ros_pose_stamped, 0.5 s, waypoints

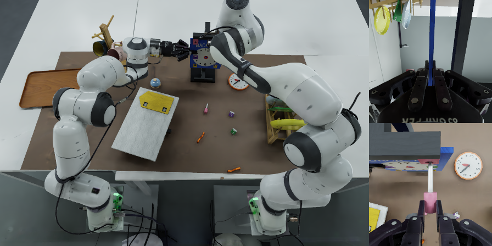R 578 -145 361, 30 2 -95, -3 -100 -3, 17. L 659 -35 280, -3 -100 -8, 100 -3 -3, 8. Camera -168 -4 1145, 44 1 -90, 2 -100 0
right_pose: {position: {x: 0.5780, y: -0.1451, z: 0.3612}, orientation: {x: -0.988, y: 0.016, z: -0.152, w: 0.012}}
right_gripper: {position: 0.0173}
left_pose: {position: {x: 0.6590, y: -0.0352, z: 0.2798}, orientation: {x: 0.518, y: 0.519, z: -0.494, w: 0.467}}
left_gripper: {position: 0.0083}

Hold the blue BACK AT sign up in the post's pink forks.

right_pose: {position: {x: 0.5807, y: -0.1460, z: 0.3603}, orientation: {x: -0.988, y: 0.016, z: -0.155, w: 0.009}}
right_gripper: {position: 0.0000}
left_pose: {position: {x: 0.6553, y: -0.0350, z: 0.2799}, orientation: {x: 0.520, y: 0.519, z: -0.493, w: 0.466}}
left_gripper: {position: 0.0000}
